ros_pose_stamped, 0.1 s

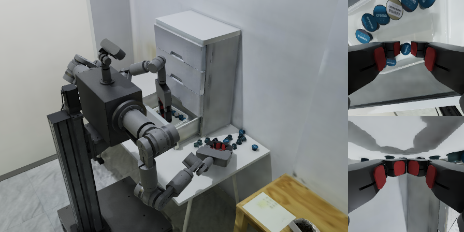R 618 -179 32, 81 48 -34, -51 86 0, 1. L 472 221 45, 7 1 -100, -31 -95 -3, 28. Camera -550 -1267 1316, 49 67 -56, 81 -59 0
right_pose: {position: {x: 0.6179, y: -0.1793, z: 0.0322}, orientation: {x: -0.219, y: 0.790, z: 0.153, w: 0.552}}
right_gripper: {position: 0.0014}
left_pose: {position: {x: 0.4722, y: 0.2208, z: 0.0445}, orientation: {x: -0.987, y: 0.159, z: -0.036, w: 0.010}}
left_gripper: {position: 0.0285}

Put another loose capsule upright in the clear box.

right_pose: {position: {x: 0.6073, y: -0.1864, z: 0.0512}, orientation: {x: -0.217, y: 0.791, z: 0.153, w: 0.552}}
right_gripper: {position: 0.0000}
left_pose: {position: {x: 0.4719, y: 0.2209, z: 0.0444}, orientation: {x: -0.987, y: 0.159, z: -0.035, w: 0.011}}
left_gripper: {position: 0.0401}
